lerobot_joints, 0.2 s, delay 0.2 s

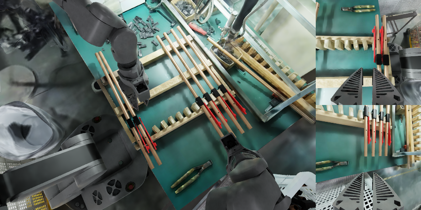R joints 67 -64 -130 -107 21 -37 46, 606 -340 171, 36 -1 -93, 93 -2 36, 26. L joints -35 44 94 -118 -46 64 -42, 410 20 105, -6 -28 -96, -100 3 6, 30. Camera 353 -215 850, 15 25 -96, 86 -51 0
{"right_j1.pos": 66.8, "right_j2.pos": -63.8, "right_j3.pos": -129.8, "right_j4.pos": -106.8, "right_j5.pos": 20.6, "right_j6.pos": -37.0, "right_j7.pos": 46.5, "right_grip.pos": 21, "left_j1.pos": -35.0, "left_j2.pos": 43.8, "left_j3.pos": 93.8, "left_j4.pos": -117.9, "left_j5.pos": -46.3, "left_j6.pos": 64.1, "left_j7.pos": -42.1, "left_grip.pos": 25}

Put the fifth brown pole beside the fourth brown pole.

{"right_j1.pos": 66.8, "right_j2.pos": -63.8, "right_j3.pos": -129.8, "right_j4.pos": -106.8, "right_j5.pos": 20.6, "right_j6.pos": -37.0, "right_j7.pos": 46.5, "right_grip.pos": 22, "left_j1.pos": -32.7, "left_j2.pos": 47.6, "left_j3.pos": 92.2, "left_j4.pos": -124.8, "left_j5.pos": -49.5, "left_j6.pos": 67.6, "left_j7.pos": -38.0, "left_grip.pos": 26}
